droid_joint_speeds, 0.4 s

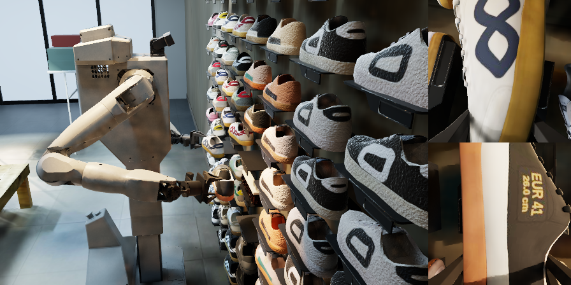R joints 57 -23 -32 127 51 31 1, 303 -401 262, 92 36 -18, 20 -2 98, 69. L joints -50 62 -5 -117 -44 -3 -41, 353 288 211, 85 -52 7, -1 -16 -99, 47. Camera 70 -1746 949, 15 93 -34, 99 -16 0

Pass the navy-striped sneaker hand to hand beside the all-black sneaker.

[-0.07, 0.14, -0.20, 0.24, -0.27, 0.08, 0.42, 0.68, 0.15, -0.08, -0.18, -0.05, -0.11, 0.06, 0.09, 0.93]
